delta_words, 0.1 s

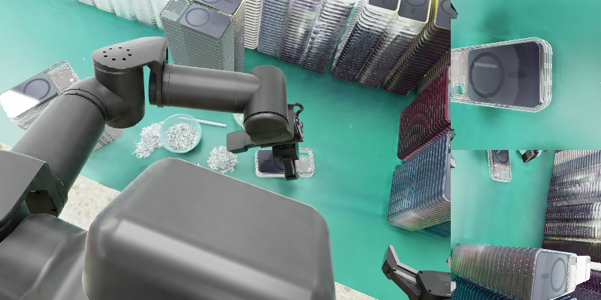R 358 644 69, 8 58 81, 99 0 -11, 107. L 178 804 313, 37 93 0, 0 0 100, 106. Camera 854, 0 92 38, 100 0 0

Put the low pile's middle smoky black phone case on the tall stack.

L right 3 down 7 near 2 tipaway 0 open 1
